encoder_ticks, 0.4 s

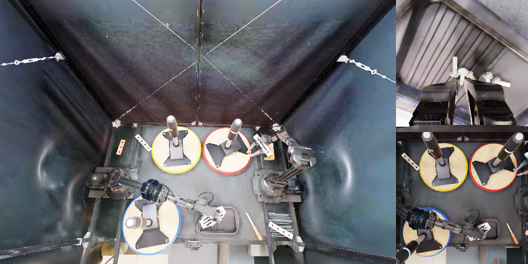R joints -98 3 46 49 96 -143, 172 -328 141, -45 82 -36, -89 -45 8, 19. L joints -17 56 -48 -8 73 -139, -213 -109 15, -16 -10 -98, 54 -84 0, 4. Camera -217 9 1240, 43 -1 -90, 2 -100 2
938,2081,2567,2607,3139,418,19,1857,2682,1506,1962,2879,471,4

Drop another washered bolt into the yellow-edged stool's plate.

938,2081,2567,2607,3139,418,19,1857,2674,1487,1962,2907,468,0
